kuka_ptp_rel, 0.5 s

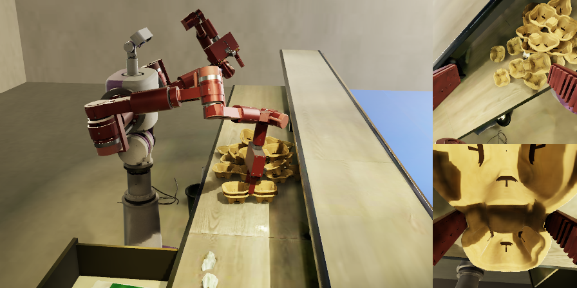R joints 11 90 -24 -63 118 81 46, 476 -103 65, -16 -4 -99, 18 -98 1, 81. L joints -20 51 -45 -117 -97 127 -37, 383 375 436, 55 -1 -83, -53 -78 -34, 92. Camera 515 -1777 851, -10 93 -34, 99 10 0

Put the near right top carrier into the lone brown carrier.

R: PTP_REL {A1 -0.14, A2 0.10, A3 0.15, A4 0.39, A5 0.19, A6 0.31, A7 -0.47}
R: GRIP(92.0)
L: PTP_REL {A1 0.00, A2 0.17, A3 0.07, A4 -0.20, A5 -0.16, A6 -0.07, A7 -0.36}
